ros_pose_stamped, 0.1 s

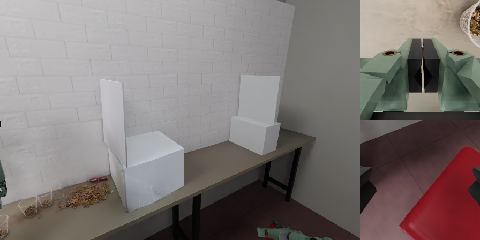R 739 -423 -144, 75 0 -66, 2 -100 2, 75. L 615 709 109, 1 2 -100, 62 -79 0, 2. Base. Camera 89 2 609, 96 1 -29, 1 -100 0
right_pose: {position: {x: 0.7391, y: -0.4228, z: -0.1441}, orientation: {x: 0.910, y: 0.013, z: 0.414, w: 0.003}}
right_gripper: {position: 0.0754}
left_pose: {position: {x: 0.6151, y: 0.7093, z: 0.1089}, orientation: {x: -0.945, y: -0.327, z: -0.009, w: 0.005}}
left_gripper: {position: 0.0017}
base: {forward: 0.0000, left: 0.0000, turn_left: 0.000}

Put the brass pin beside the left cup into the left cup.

right_pose: {position: {x: 0.7392, y: -0.4225, z: -0.1443}, orientation: {x: 0.910, y: 0.013, z: 0.414, w: 0.003}}
left_pose: {position: {x: 0.5940, y: 0.6959, z: 0.1040}, orientation: {x: -0.946, y: -0.324, z: -0.008, w: 0.006}}
left_gripper: {position: 0.0000}
